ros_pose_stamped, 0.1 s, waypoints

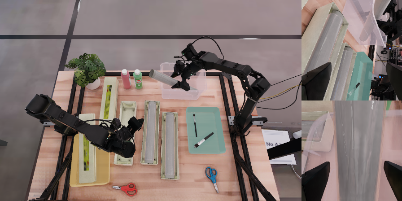R 237 -106 130, -14 67 -73, 99 6 -13, 63. L -22 69 186, 64 -60 -48, 20 -47 86, 64. Camera -301 16 1025, 43 0 -90, 0 -100 0
right_pose: {position: {x: 0.2367, y: -0.1061, z: 0.1299}, orientation: {x: -0.654, y: -0.662, z: -0.201, w: 0.305}}
right_gripper: {position: 0.0629}
left_pose: {position: {x: -0.0215, y: 0.0693, z: 0.1858}, orientation: {x: 0.820, y: 0.258, z: 0.250, w: 0.447}}
left_gripper: {position: 0.0643}

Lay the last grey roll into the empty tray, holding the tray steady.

right_pose: {position: {x: 0.2359, y: -0.1033, z: 0.1272}, orientation: {x: -0.655, y: -0.661, z: -0.202, w: 0.305}}
right_gripper: {position: 0.0228}
left_pose: {position: {x: -0.0214, y: 0.0694, z: 0.1857}, orientation: {x: 0.818, y: 0.260, z: 0.247, w: 0.450}}
left_gripper: {position: 0.0625}
